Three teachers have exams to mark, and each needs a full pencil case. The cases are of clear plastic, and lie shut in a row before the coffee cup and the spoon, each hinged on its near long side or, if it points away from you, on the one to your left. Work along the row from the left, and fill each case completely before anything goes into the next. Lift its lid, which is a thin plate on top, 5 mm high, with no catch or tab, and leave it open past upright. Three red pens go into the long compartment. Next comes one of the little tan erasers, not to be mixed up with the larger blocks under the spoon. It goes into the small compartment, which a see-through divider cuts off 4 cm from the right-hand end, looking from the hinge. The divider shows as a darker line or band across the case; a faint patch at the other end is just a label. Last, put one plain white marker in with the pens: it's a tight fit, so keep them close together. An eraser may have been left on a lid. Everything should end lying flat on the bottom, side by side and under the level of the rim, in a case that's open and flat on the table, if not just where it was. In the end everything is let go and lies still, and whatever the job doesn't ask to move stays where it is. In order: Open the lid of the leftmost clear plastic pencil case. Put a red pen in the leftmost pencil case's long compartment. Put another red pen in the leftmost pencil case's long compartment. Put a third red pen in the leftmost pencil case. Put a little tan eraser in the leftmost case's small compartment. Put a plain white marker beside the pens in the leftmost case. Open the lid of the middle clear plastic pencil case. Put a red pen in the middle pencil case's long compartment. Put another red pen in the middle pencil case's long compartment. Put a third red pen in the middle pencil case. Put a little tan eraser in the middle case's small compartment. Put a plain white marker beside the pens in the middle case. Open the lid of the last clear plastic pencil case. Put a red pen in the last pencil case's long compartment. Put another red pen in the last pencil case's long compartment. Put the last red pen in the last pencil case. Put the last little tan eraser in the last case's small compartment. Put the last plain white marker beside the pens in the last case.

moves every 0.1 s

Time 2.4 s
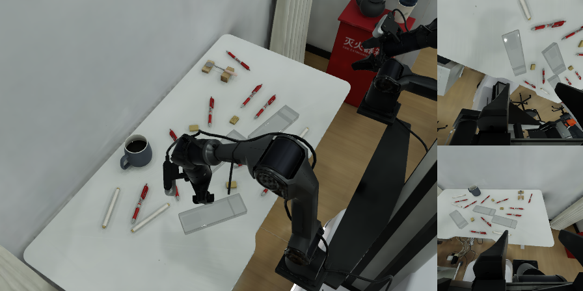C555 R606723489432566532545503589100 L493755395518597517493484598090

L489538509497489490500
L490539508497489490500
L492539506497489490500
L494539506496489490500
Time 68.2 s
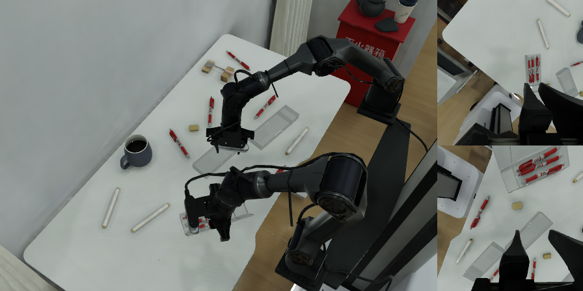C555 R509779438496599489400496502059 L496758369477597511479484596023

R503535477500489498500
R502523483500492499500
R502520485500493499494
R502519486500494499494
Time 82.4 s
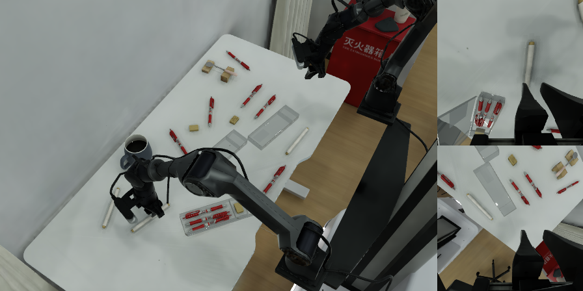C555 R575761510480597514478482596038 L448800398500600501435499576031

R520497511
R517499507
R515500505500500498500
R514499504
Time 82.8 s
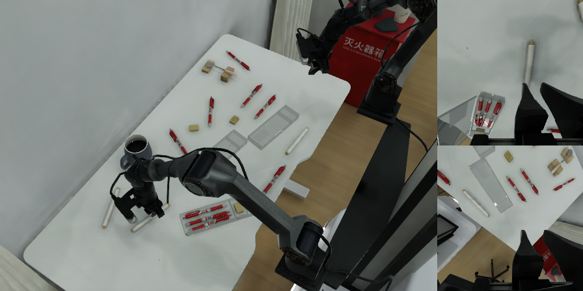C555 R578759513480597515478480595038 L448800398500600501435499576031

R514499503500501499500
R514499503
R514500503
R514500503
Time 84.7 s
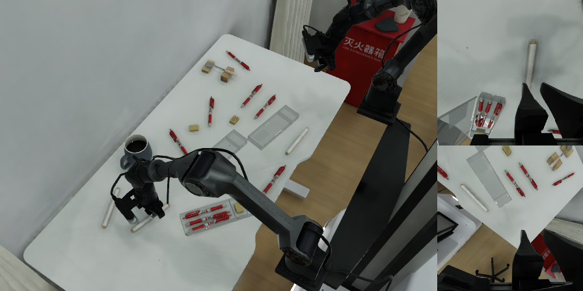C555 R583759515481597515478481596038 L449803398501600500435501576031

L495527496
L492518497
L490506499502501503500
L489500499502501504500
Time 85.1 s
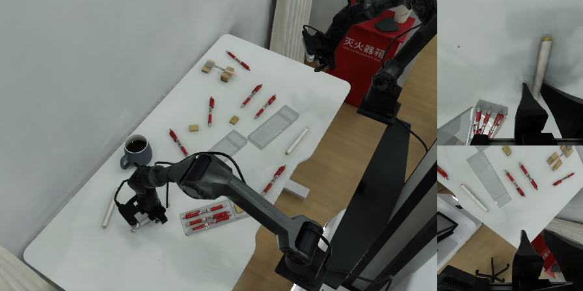C555 R583759515481597515478481596038 L450809397503600499435503576031

L490501499502500503500
L492502498
L493501498
L493501498
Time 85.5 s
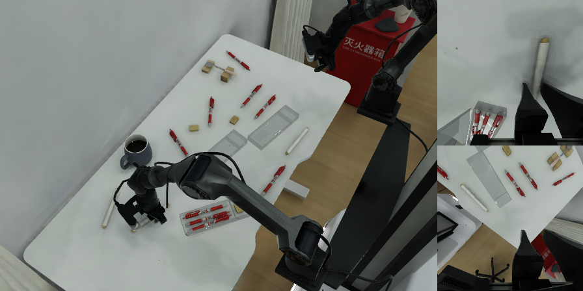C555 R583759515481597515478481596038 L449809397502600500435501576031

L493501498501500502470
L493501498501500502470
L495501498500500501484
L497501498500500500490
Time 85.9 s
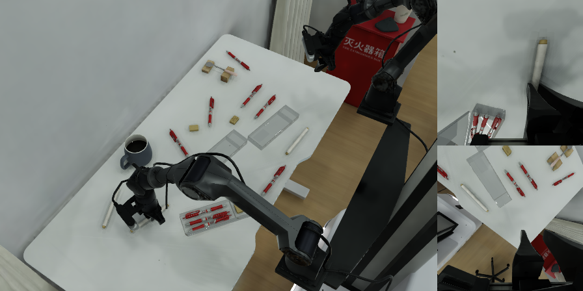C555 R583759515481597515478481596038 L447809397500600501435500576011

L499501499500500500490
L500501499500500500490
L505487502499501500490
L509474505
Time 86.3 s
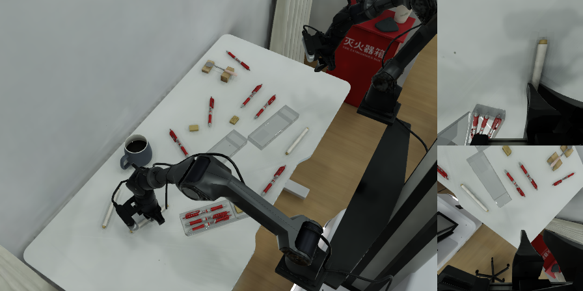C555 R583759515481597515478481596038 L448809397500600501435500576011

L519469506498504500490
L525468507498506501490
L534474507497509500490
L537481506497510499490
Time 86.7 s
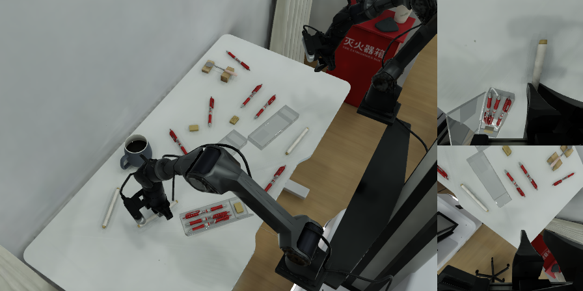C555 R583759515481597515478481596038 L457801397502600498440503580011

L538484506497510500490
L538485506497510500490
L538487506497510500490
L538489506497510500490
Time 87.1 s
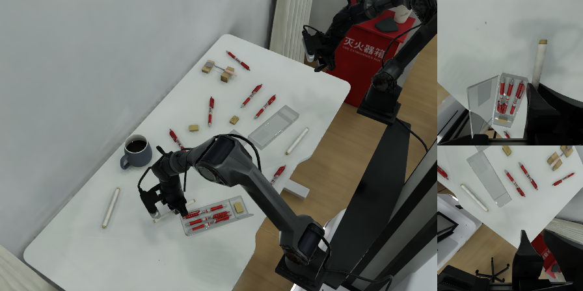C555 R583759515481597515478481596038 L470798398504600493449508586011

L539491506497510500490
L538492506497510500490
L526493505498507500490
L522494505498506500490
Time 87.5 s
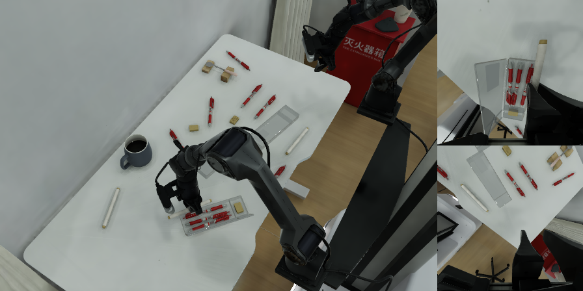C555 R583759515481597515478481596038 L481797399505599490458511590011

L521495504498506500490
L522496504498506500490
L517496504499504501490
L513497503500503501490
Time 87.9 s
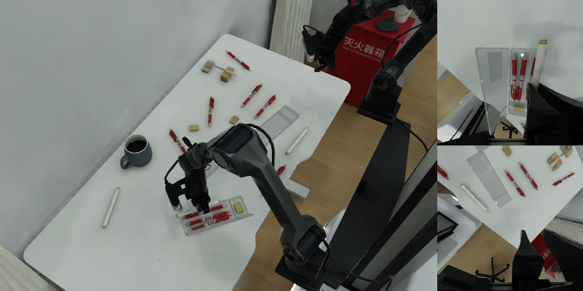C555 R583759515481597515478481596038 L487798399506599487463514592011

L510498503500503501490
L509499503500503500490
L509499503499503500490
L510500502499503500490
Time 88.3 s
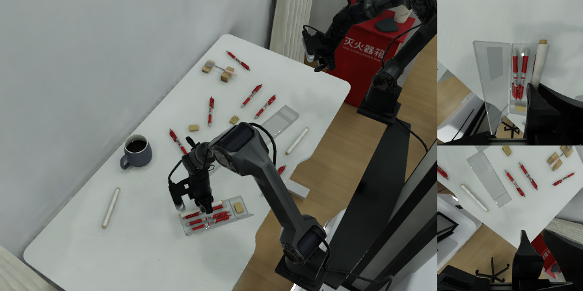C555 R583759515481597515478481596038 L489798399506599487465514593011

L511501501499503500490
L510501501
L507500501
L505499501
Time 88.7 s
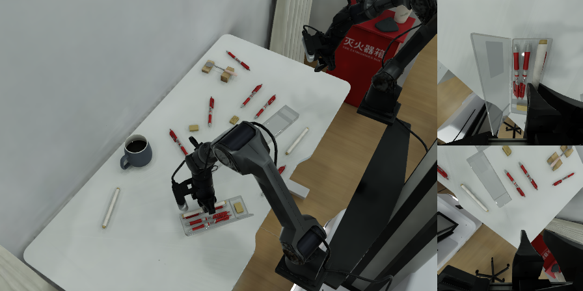C555 R583759515481597515478481596038 L491799399506599487466515593011

L504498501
L504498501
L504498501
L503498501
L502498501
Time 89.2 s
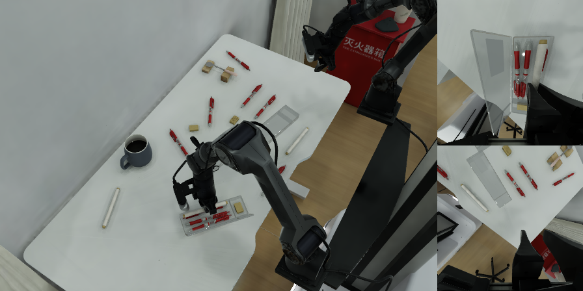C555 R583759515481597515478481596038 L492799399506599486467515593011

L501498501
L500498501
L499498501
hold
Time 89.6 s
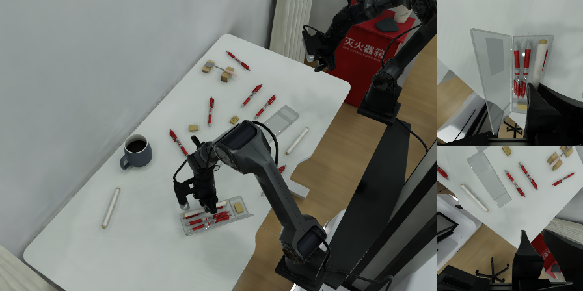C555 R583759515481597515478481596038 L492799399505599486467515593011

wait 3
L503503500
L505507501500501500490
L504510500
L501512499
L500514497
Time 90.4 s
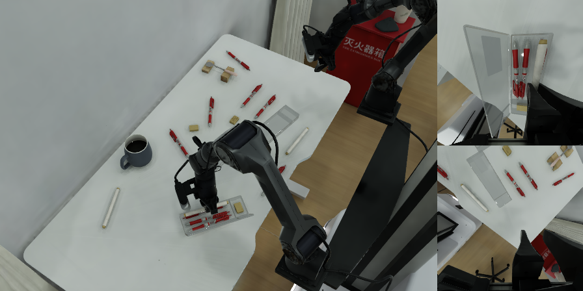C555 R583759515481597515478481596038 L493800400505599487468514594011

L500515497
L499514497
L499513498
L498510498
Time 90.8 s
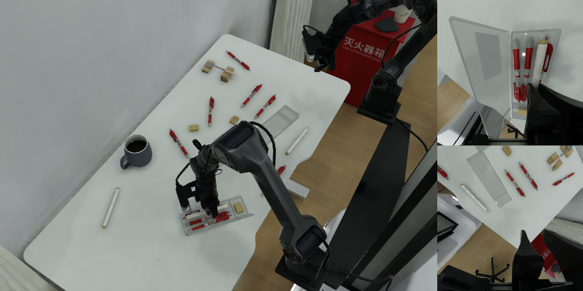C555 R583759515481597515478481596038 L493804399505599486469515594011

L497510499
L497511499
L497509499
L497506499
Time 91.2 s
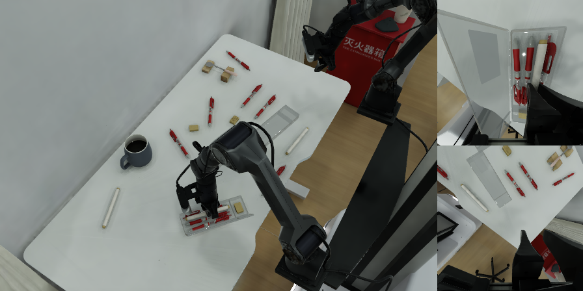C555 R583759515481597515478481596038 L494806399505599486469515594011

L497504499
L497504500
L497504500
L497504500
L498504499
L499503499
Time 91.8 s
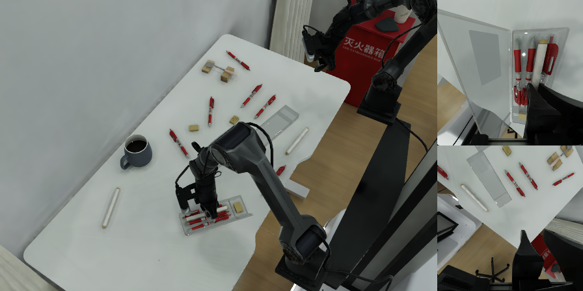C555 R583759515481597515478481596038 L493806399505599486468515594011

L500502499
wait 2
L500501499500499500514
L500501499500499500505
hold
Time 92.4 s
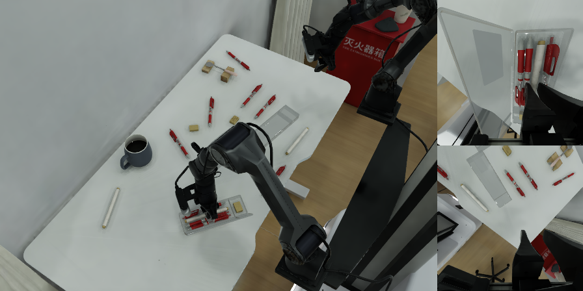C555 R583759515481597515478481596038 L493807399506599485468516593018

hold
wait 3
L501495502
L501490503500501500500
L501482503
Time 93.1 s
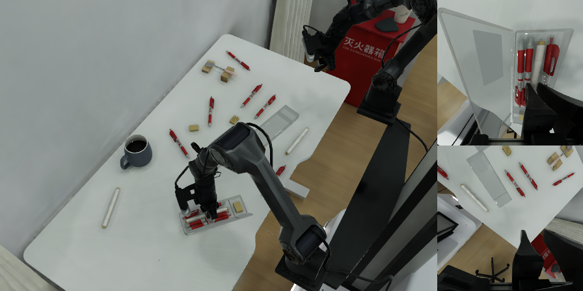C555 R583759515481597515478481596038 L493806399505599486467515593017

L500473504
L501468503
L503469501
L505478500
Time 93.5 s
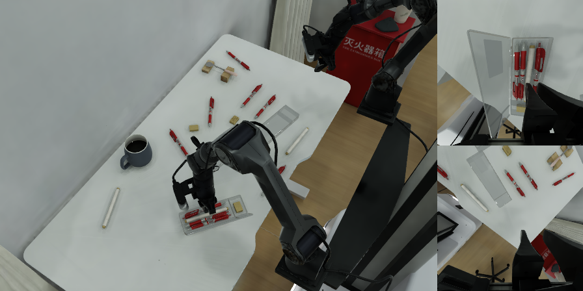C555 R583759515481597515478481596038 L491799400504599487467513593017

L506486499
L506490499
L506492499
L506492499
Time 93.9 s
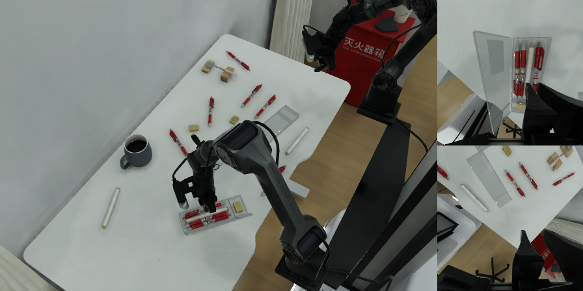C555 R583759515481597515478481596038 L492798400504599487467514593017

L505494499
L503496499
L501498500
hold
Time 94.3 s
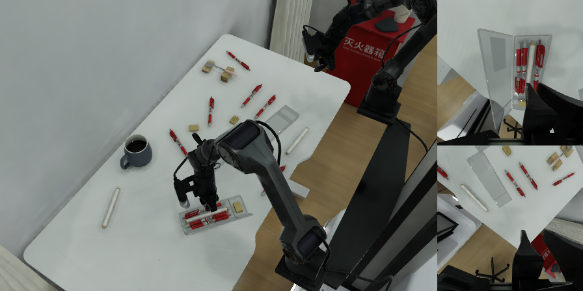C555 R583759515481597515478481596038 L492796400505599486468515593017

hold
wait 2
R489499493500498499500 L499488494502501502500
R478498486500495498500 L498477488503501503500
R469500481500494497508 L498470482504502505500
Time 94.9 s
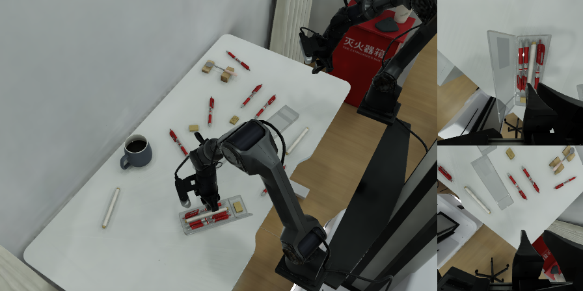C555 R579758512481597514475481595040 L494791398504599487469513594017

R466503481500494497508 L497470479505502506500
R465507480499494497512 L497471477506502507508
R464509480499494497508 L496472477506503508508
R465511479499493497510 L496472476507503509500
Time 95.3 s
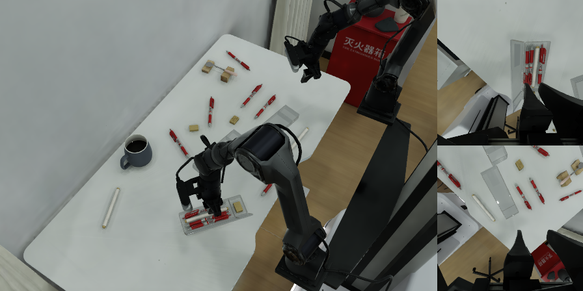C555 R568761505483598511468484593054 L494781390497600493470506595023

R466511478499493497507 L496472476507503509500
R466511478499493497511 L496472475507503509500
R465511478499493497508 L496472475506504509500
R465511478499493497511 L496473475506504509500
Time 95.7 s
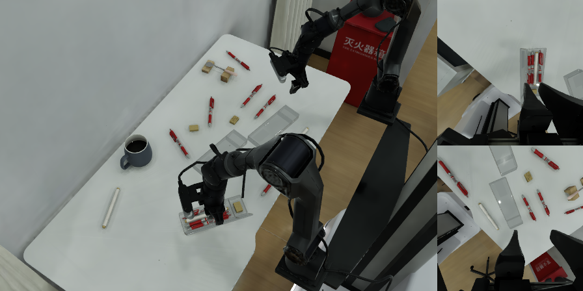C555 R557764497485599508460486591068 L494771382488599500474497596024

R465512478499493497508 L497474474507504509500
R466512478498493497513 L499475475506503508500
R466512477498493497510 L501477476506502507500
R466513476498493497505 L503479479505502506500
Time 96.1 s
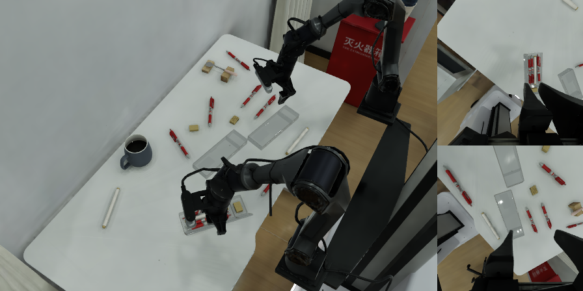C555 R546768490487599506453489587082 L495762373480598508478488597024

R466514475498493497500 L506481479504502505500
R467516476498493498500 L505489486502501503500
R468517476498493498500 L502495493
R468517476498493498500 L499499497
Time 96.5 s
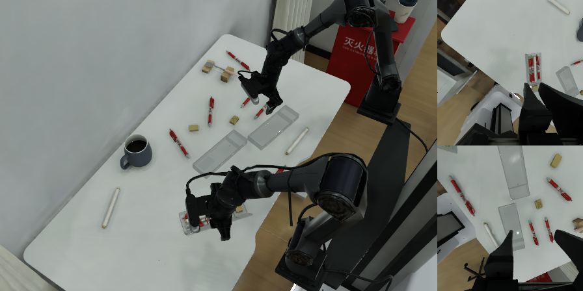C555 R535773483489599503446492584082 L497758370478597511480485597024

R468517476498493498500 L498500498
R468517476498493497500 L498500498
R468518476498493497500 L498500499
R469518476497493498500 L498500499
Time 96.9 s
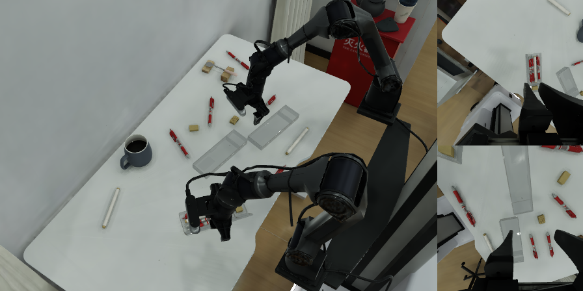C555 R526778477491600501441494581082 L497758369477597511480485597024

R469518476497493498500
R469517476497492498500
R469517475498492498500
R471517475498493498500
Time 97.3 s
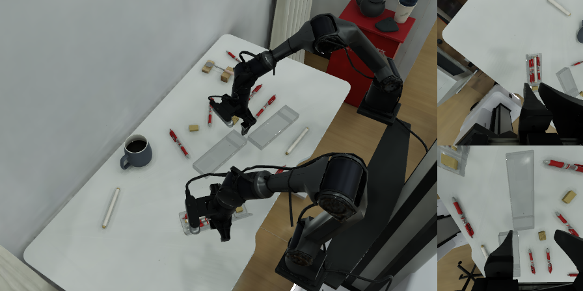C555 R514785469493600497434498575082 L497758369477597511479485597024

R474516477498494498500
R483512484498495498500
R487510486498496498500
R488510487499496499500
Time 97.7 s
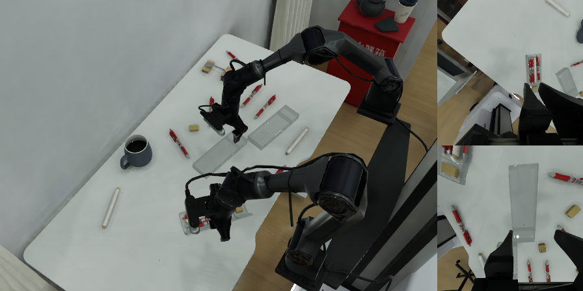C555 R507789464495600495431500572082 L496758369477597511479484597024

R488510487499496499500
R491508489499497499500
R493507490
R494506491499498499500
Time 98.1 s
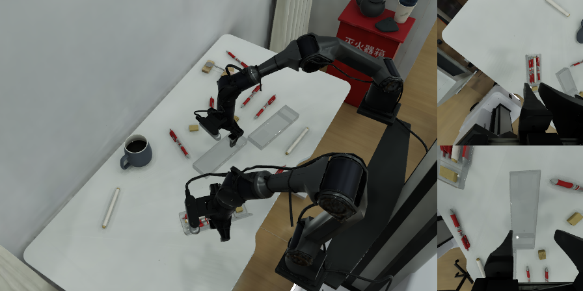C555 R504792462496600494429501571082 L496758369477597511479484597024

R494506491
R494506491499497500500
R494506491
R494506491
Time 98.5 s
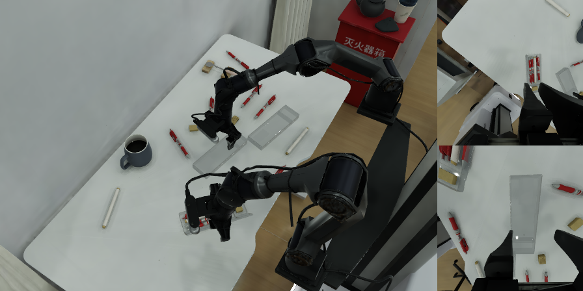C555 R503793460496600494428501570082 L496758369477597511479484597024

R496504493
R498503494
R499502495
R499501496
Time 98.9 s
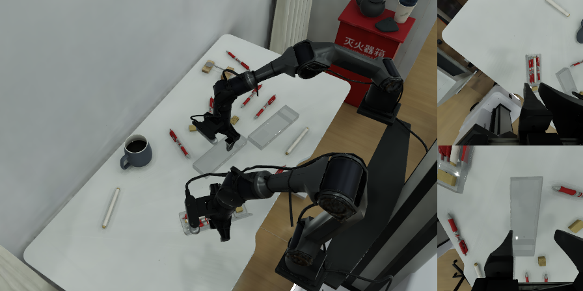C555 R502794460496600494428502569082 L496758369477597511479484597024

R499501496
R499501496
R500501496
R500501498
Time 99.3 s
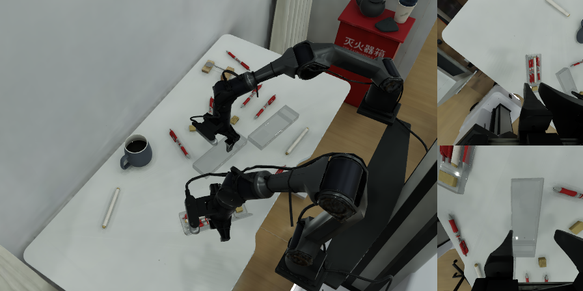C555 R502794459496600493428502569082 L496758369477597511479484597024

hold
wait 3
R500507499
R501512497501500501500
R500515496
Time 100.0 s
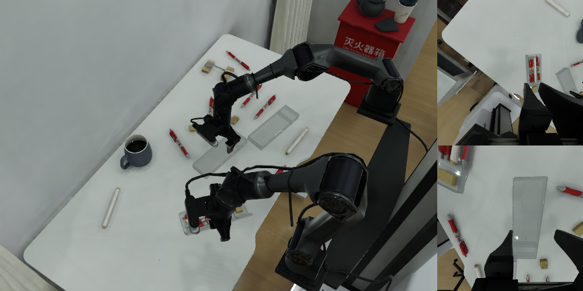C555 R502796458497600493427502568082 L496758369477597511479484597024

R500515496
R501514498502500501500
R500512499
R499511499
